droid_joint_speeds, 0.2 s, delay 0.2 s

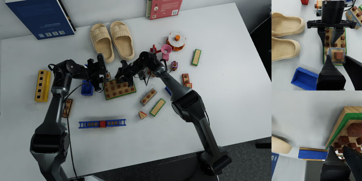R joints 21 146 -125 43 65 91, 459 32 35, -6 68 -73, -100 -9 0, 26. L joints -12 122 -108 -32 69 80, 450 88 129, 10 -52 -85, -99 -10 -6, 31. Camera 118 13 930, 29 -6 -96, -19 -98 0

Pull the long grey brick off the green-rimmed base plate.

[-0.09, -0.16, -0.02, -0.04, 0.15, 0.03, 0.73, 0.00, 0.00, 0.00, 0.00, 0.00, 0.00, 0.83]
